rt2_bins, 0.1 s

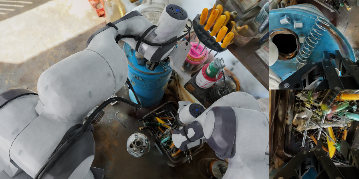R 407 -199 222, 3 4 -100, -82 57 0, 39. L 573 2 565, 1 11 -99, -96 29 2, 16. Camera 162 1 1286, 36 9 -93, 20 -98 -1

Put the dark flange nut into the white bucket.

0 128 128 128 128 128 128 143 126 145 136 126 128 123 255
